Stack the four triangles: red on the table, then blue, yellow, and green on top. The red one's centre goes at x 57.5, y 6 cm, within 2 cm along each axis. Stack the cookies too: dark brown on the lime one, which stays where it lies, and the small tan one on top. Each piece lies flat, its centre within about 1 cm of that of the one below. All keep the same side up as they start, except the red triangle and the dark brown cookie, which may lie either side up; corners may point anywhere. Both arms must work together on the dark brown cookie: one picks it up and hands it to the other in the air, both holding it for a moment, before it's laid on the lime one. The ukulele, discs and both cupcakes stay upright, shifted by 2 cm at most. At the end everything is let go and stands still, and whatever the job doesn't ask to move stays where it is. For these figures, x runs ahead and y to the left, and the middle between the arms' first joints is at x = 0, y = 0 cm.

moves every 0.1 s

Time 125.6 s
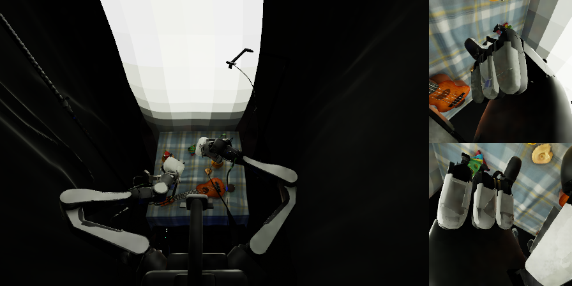C556 R504749392527593473566462435051 L451756367500600499526501597054

R499508500
R500505500
R500502500
hold
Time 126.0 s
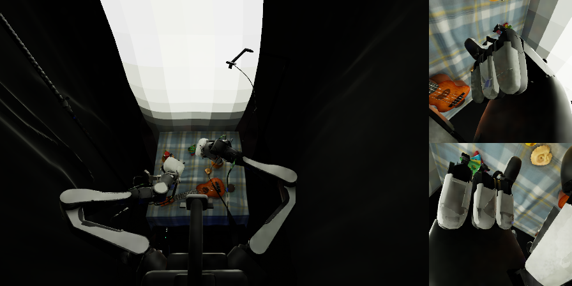C556 R504751392527593474566462435051 L451756367500600499526501597054

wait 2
R496506495498500498500 L493501500
R492512490496500496500 L485501500
R490516486495500495500 L471501500
R488517485495500495500 L462501499
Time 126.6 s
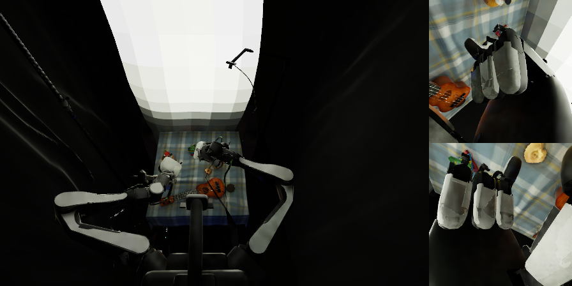C556 R502755389530590469564457436051 L447756368502600499527500596054

R489516486495500494500 L462501500
R489516486495500494500 L466501500
R492517491497500497500 L479500500
R496518496 L488500500
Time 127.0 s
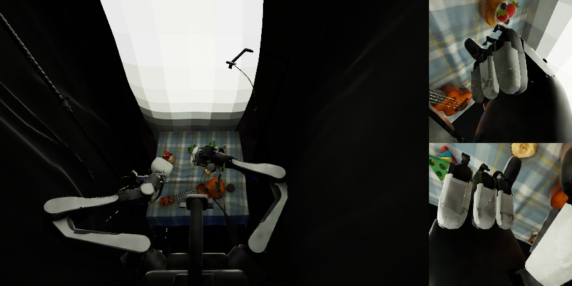C556 R499760384535587465561450438051 L438756367501600499526501596054

R499519500 L495500501
R501518501
R501516501
R499515500
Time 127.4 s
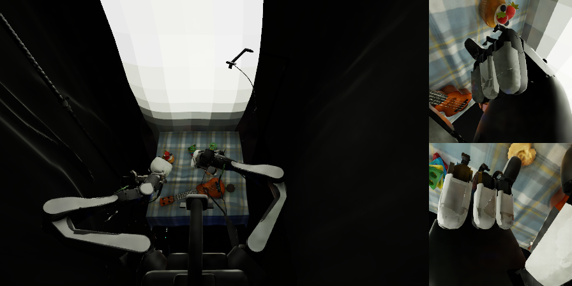C556 R499767384535587464561450438051 L437756367500600499526501597054

R499512500
R500509500
R500505500
R500505500
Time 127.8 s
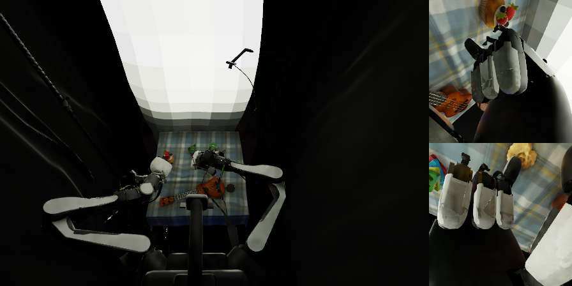C556 R499769385535587465561450438051 L437756367500600499526501597054

R496505501
R493505502
R488505502
R484504502
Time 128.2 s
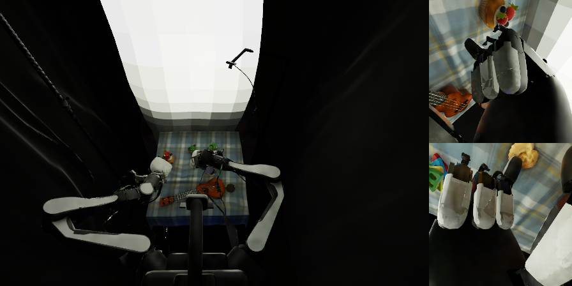C556 R497770386536587465560450437050 L437756367500600499526501597054

R481504501
R479504500
R481504499
R483504498
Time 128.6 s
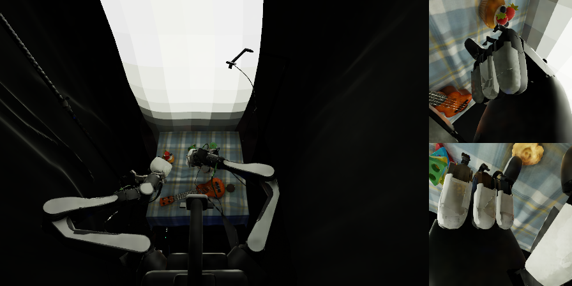C556 R492770388536587466560450437050 L437756367500600499526501597054

R488503497
R494502497
R498495499
R500489500
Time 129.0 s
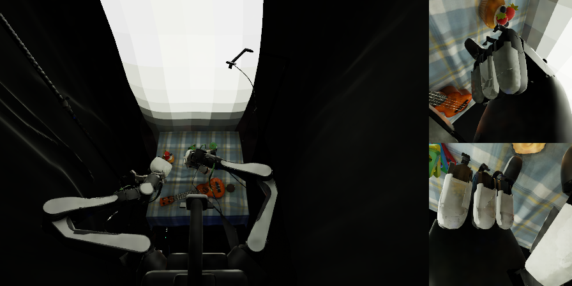C556 R489770387535587465561450438050 L437756367500600499526501597054

R500484500
R501481500
R504488502502503502500
R508495505505507505500
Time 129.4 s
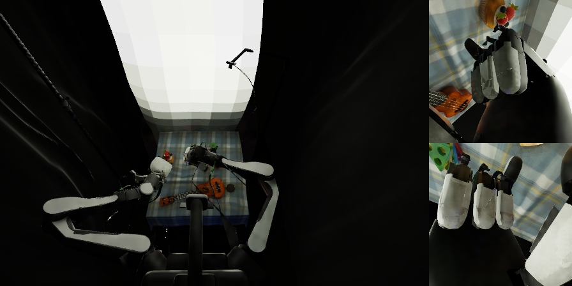C556 R488764387533588465561452437050 L437756367500600499526501597054

R512500505509508507500
R514502504511508508500
R513503501512507509500
R512503499512506509500
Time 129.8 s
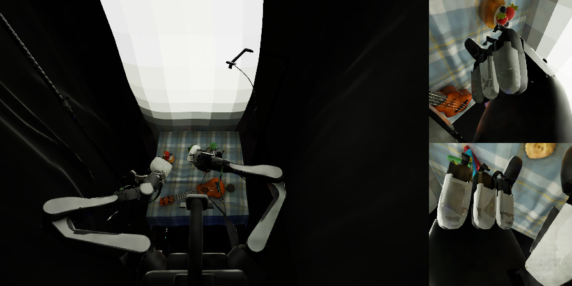C556 R493765390517596476555471422050 L437756367500600499526501597054

R511503498513505509500
R509503497513505509500
R503502496511504506500
R498501495508503503500
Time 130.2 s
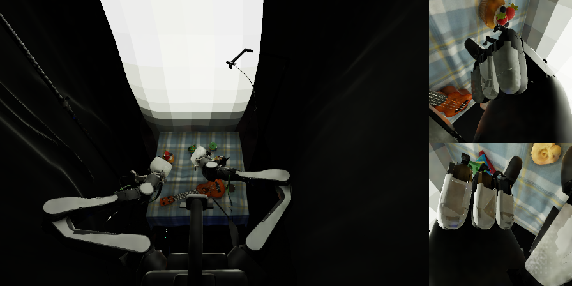C556 R495766389504600492551491414050 L437756367500600499526501597054

R495500496506502502500
R495503497503500501500
R498507497
R500509498
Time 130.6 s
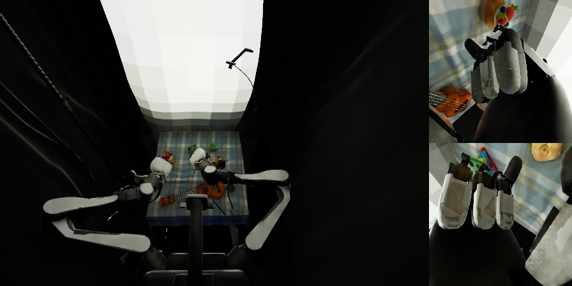C556 R493767389503600496550495414050 L437756367500600499526501597054

R500506499
R500502500
hold
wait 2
R496507503
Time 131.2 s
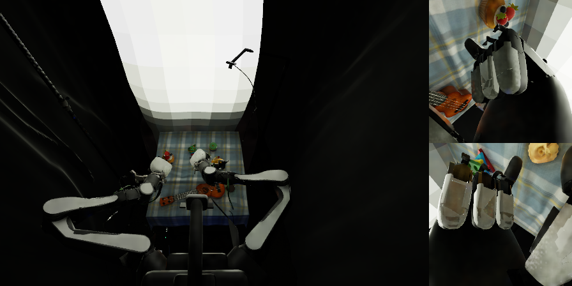C556 R493768388503600496550495414050 L437756367500600499526501597054

R494512505500501500500
R494510503
R494509503
R494509504
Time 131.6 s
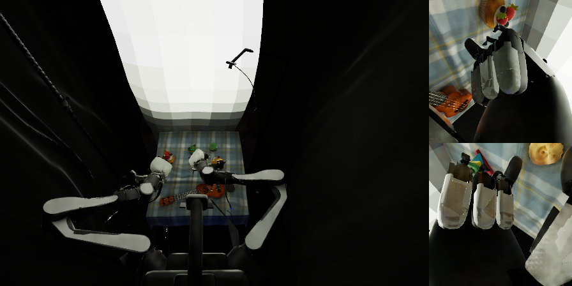C556 R491772390503600496550495413050 L437756367500600499526501597054

R495510504500501500500
R497508502
R498507501
R499507500
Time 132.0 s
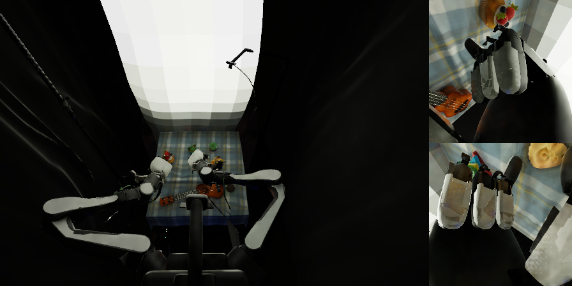C556 R490774391502600496549495413050 L437756367500600499526501597054

R500508499
R500507499
R499506500
R500504500500500500495
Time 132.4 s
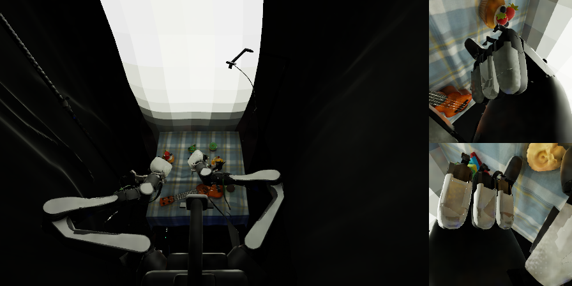C556 R490776391503600497549496413049 L437756367500600499526501597054

R501504499499500500495
R501504499499500500493
R501504498499501500493
R502504498499501500493
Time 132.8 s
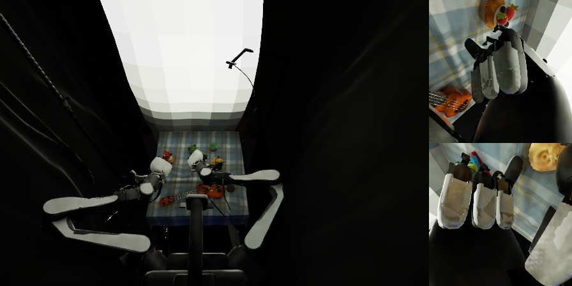C556 R490776392502600497550497413042 L437756367500600499526501597054

R501503497499500499493
R501503497499500500493
R501503497499501500493
R501502498499501500493
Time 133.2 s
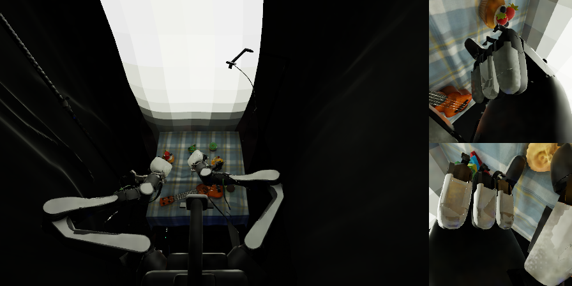C556 R490776392502600498550497413035 L437756367500600499526501597054

R501502499499500500493
R501502498499500500493
R501501499499500500493
R500501499499500500493
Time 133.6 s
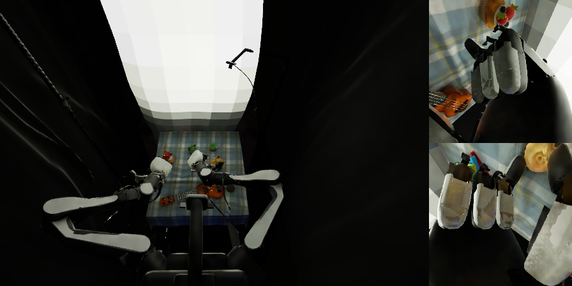C556 R490776392503600497550496413031 L437756367500600499526501597054

R500501499499500500495
R500501499499500500495
R500501499500500500507
hold
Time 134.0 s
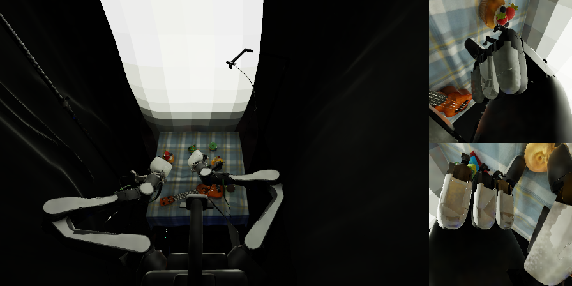C556 R490776392503600497550496413031 L437756367500600499526501597054

hold
hold
R501498500
R501495500
R500493500
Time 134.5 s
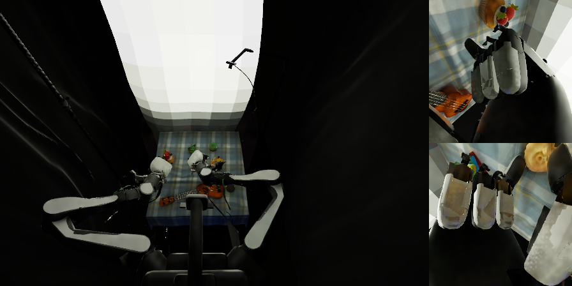C556 R490776391503600496550495413031 L437756367500600499526501597054

R499491500
R501480497501502500500
R503470494501503500500
R510465491503505501500
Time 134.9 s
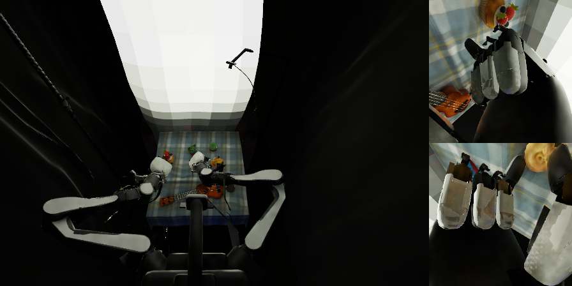C556 R492773386503599490545490411031 L437756367500600499526501597054

R517465490505506501500
R520471489505506500500
R524477488505507500500
R526480487505508500500
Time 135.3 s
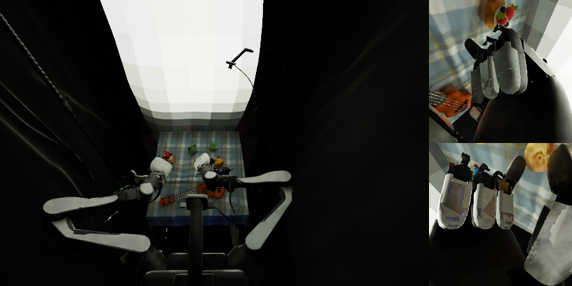C556 R500767378501600490536490407031 L437756367500600499526501597054

R526482489505507499500
R528486490505507499500
R530489490505507500500
R529491491505506500500
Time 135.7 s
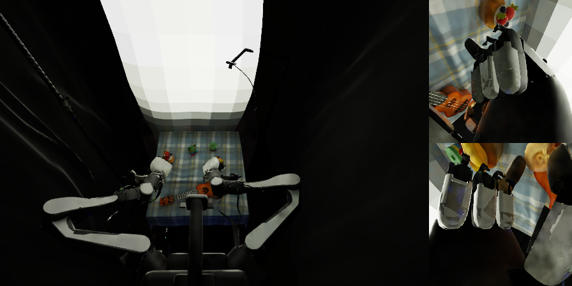C556 R511766371501600490525490404031 L437756367500600499526501597054

R530493491505507499500
R531496491505508499500
R528496492505507499500
R529496492505506499500
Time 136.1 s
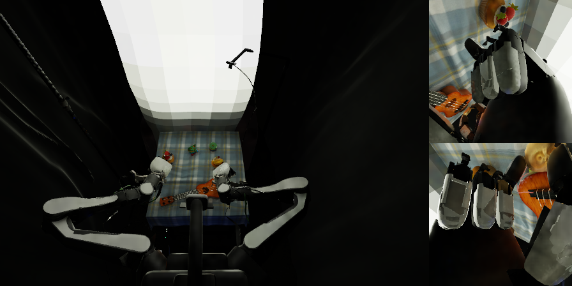C556 R523767364501600491514491401030 L437756367500600499526501597054

R527496492505506500500
R526496494505506499500
R517494499505503499500
R512490502505501499500
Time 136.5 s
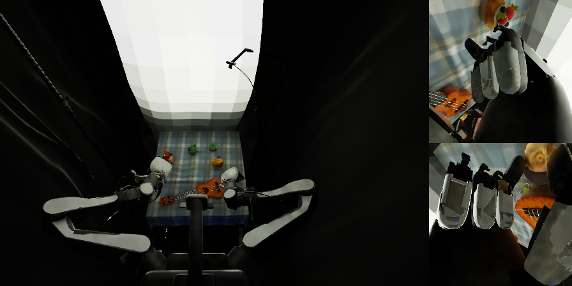C556 R532769359501600491506491401030 L437756367500600499526501597054

R510488502504501500500
R509488503504501500500
R508488504505501500500
R505489504505500501500
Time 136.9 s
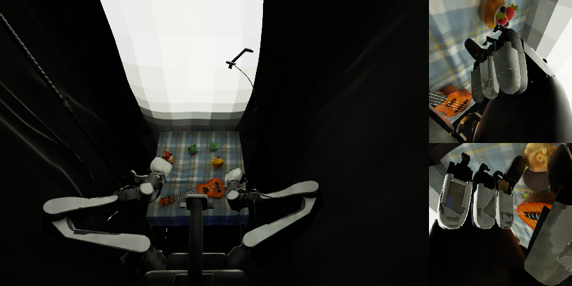C556 R536768357501600491503491400030 L437756367500600499526501597054

R503490505504499501500
R500494507504498500500
R497498508504498500500
R495500508504498501500
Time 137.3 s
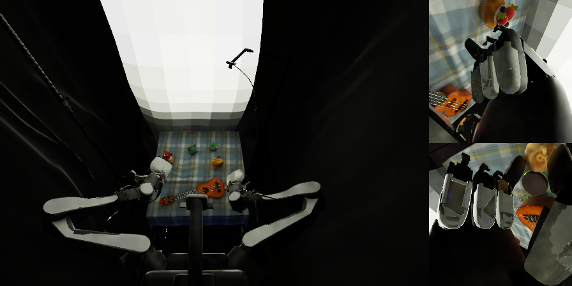C556 R538768356501600491502491400030 L437756367500600499526501597054

R494498509504497501500
R495496510504498500500
R495494510504498501500
R494493510504498501500
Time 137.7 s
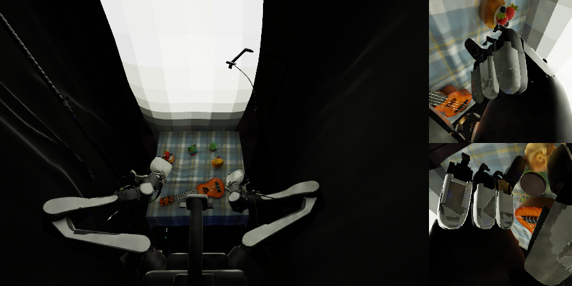C556 R538769356501600491502491400030 L437756367500600499526501597054

R495493509505498500500
R495493509505498500500
R496495506503499501500
R498497503
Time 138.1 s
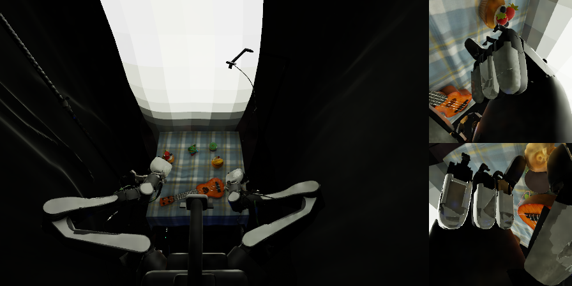C556 R537768358500600494504494400030 L437756367500600499526501597054

R499498502
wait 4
R490502504
R480504508
R474506510
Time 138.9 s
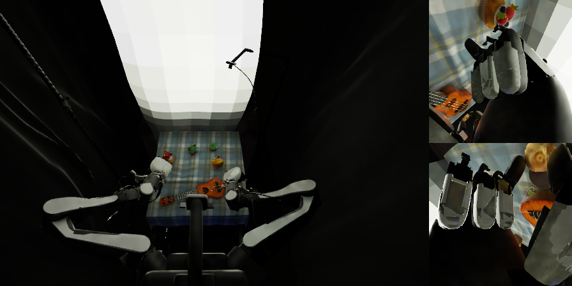C556 R533768360500600496503496400030 L437756367500600499526501597054

R475506508
R481505506
R489503504
R491503503
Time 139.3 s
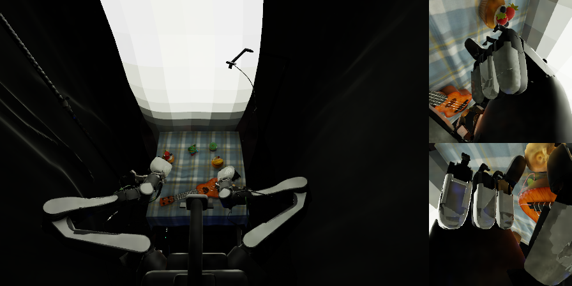C556 R527770363500600495504495400030 L437756367500600499526501597054

R492503503
R492504503
R492503502
R496505501
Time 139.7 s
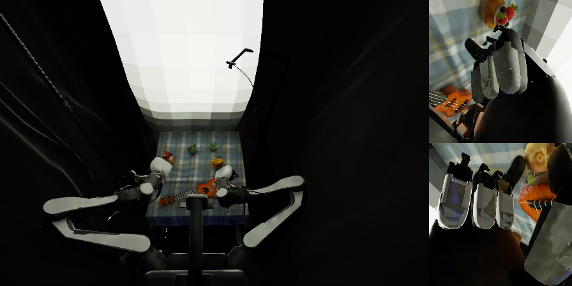C556 R524770363500600495504495400030 L437756367500600499526501597054

R498507501
R500506500
R500505500
R500504500
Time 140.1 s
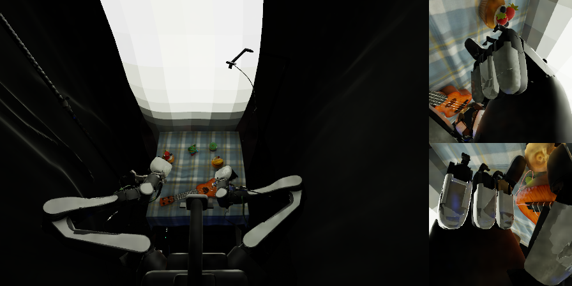C556 R524772364500600495504495400030 L437756367500600499526501597054

R500503500500500499526
R500502500500500499526
R499501500500499500518
R500501500500500500511
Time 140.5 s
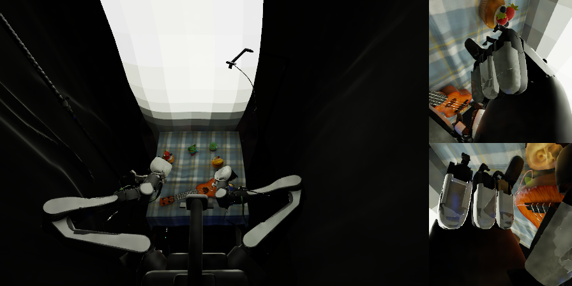C556 R523773364500600495504496400042 L437756367500600499526501597055

R501500499499500500508
R501500499499500500506
R501500500500500500505
R500500500500500500505
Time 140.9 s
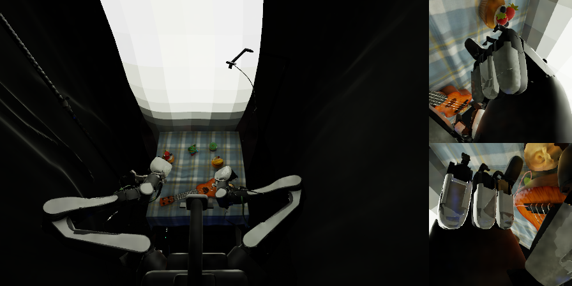C556 R524773364500600495504495400046 L437756367500600499526501597055

R500500500500500500505
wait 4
R500491500
R500481500
R506475499
R513474498
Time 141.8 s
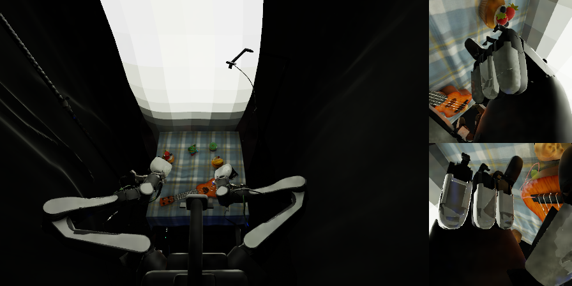C556 R524766364500600495505495400047 L437756367500600499526501597055

R529474494
R539473493
R544473492
R545474492
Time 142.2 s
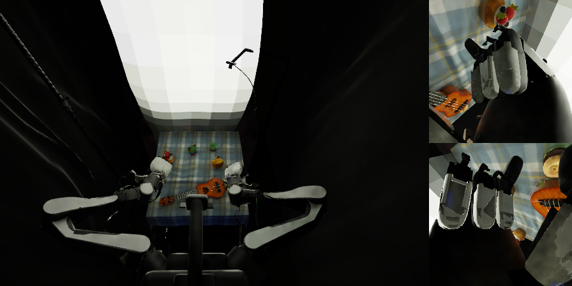C556 R537757361501600495505495400047 L437756367500600499526501597055

R532482494
R520489497
R510494498
R506495498
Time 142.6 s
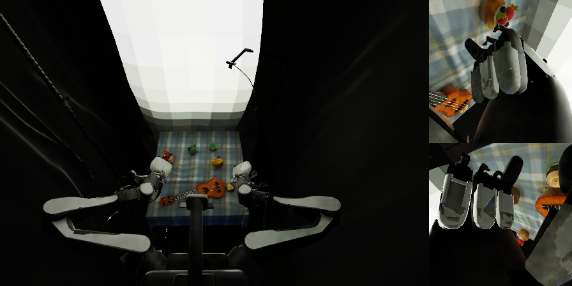C556 R544753360501600495504495400047 L437756367500600499526501597055

R507496498
R508496498
R505497498
R502498499
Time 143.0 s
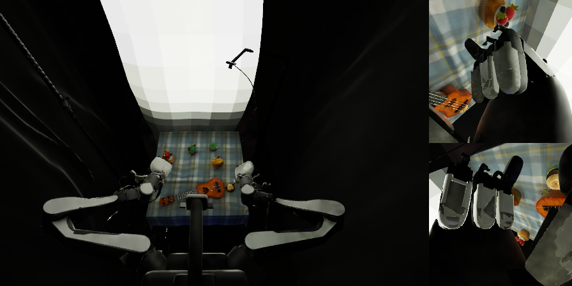C556 R546752359501600495504495400047 L437756367500600499526501597055

hold
hold
hold
hold
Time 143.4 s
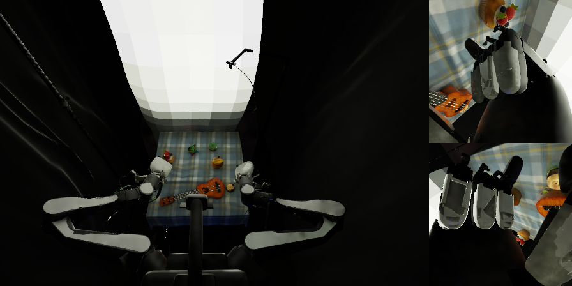C556 R546752359500600495504495400047 L437756367500600499526501597055

hold
hold
hold
hold
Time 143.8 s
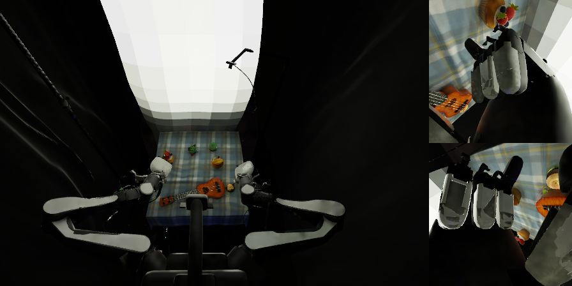C556 R546752359500600495504495400047 L437756367500600499526501597055

hold
hold
hold
hold
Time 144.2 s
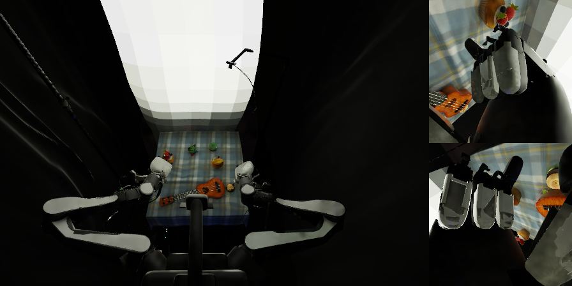C556 R546752359500600495504495400047 L437756367500600499526501597055

done
